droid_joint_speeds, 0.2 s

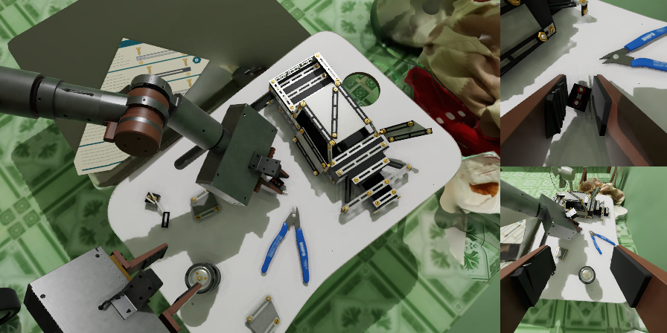R joints 3 92 128 100 26 -66 -39, 493 -48 204, 75 17 -64, 23 -97 0, 56. L joints -135 -105 112 -33 -24 38 24, 699 27 21, 43 -53 -73, -78 -62 -1, 23. Camera 570 -114 719, 14 26 -96, 87 -50 -1

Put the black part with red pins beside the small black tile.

[0.00, 0.00, 0.00, 0.00, 0.00, 0.00, 0.00, 0.23, 0.00, 0.00, 0.00, 0.00, 0.00, 0.00, 0.00, 0.87]
